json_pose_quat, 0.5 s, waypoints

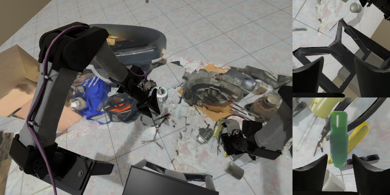R 278 -294 41, 27 15 -95, 49 -87 1, 49. L 298 101 236, -11 -76 -64, 14 -65 74, 60. Camera 83 -15 821, 43 27 -86, 29 -94 -15
{"right": {"position": [0.278, -0.294, 0.041], "rotation": [0.037, -0.955, -0.252, -0.154], "gripper": 0.049}, "left": {"position": [0.298, 0.101, 0.236], "rotation": [0.414, 0.906, 0.041, -0.081], "gripper": 0.060}}

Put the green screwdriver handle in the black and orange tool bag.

{"right": {"position": [0.278, -0.292, 0.034], "rotation": [0.040, -0.957, -0.246, -0.149], "gripper": 0.005}}
